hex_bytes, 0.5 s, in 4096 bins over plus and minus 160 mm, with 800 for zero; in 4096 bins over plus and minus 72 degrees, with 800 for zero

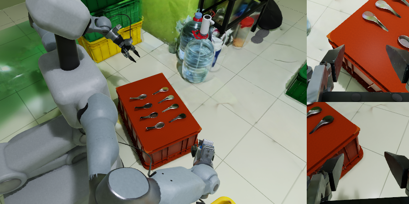R 235 888 416, 23 67 71, 95 0 -30, 59. L -114 887 1063, 68 67 -30, -39 0 -92, 58. Camera 1318, 0 79 61, 100 0 0

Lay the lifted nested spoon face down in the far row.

done
